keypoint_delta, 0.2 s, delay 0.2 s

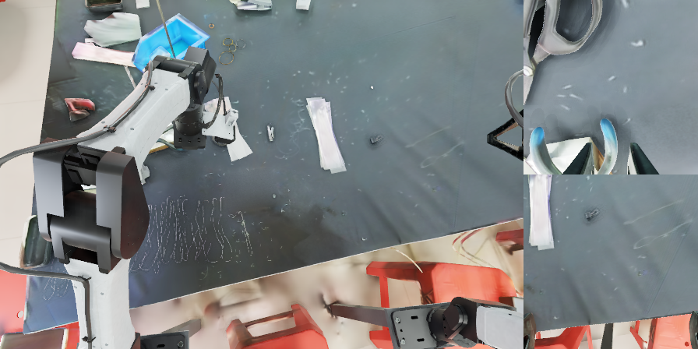R 416 343 220, -7 89 45, 100 3 10, 98. L -139 600 344, -14 99 10, 8 11 -99, 23. Camera 655, 5 92 40, 100 -5 0

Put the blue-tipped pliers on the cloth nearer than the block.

R500500500 L490500496483496508477494497
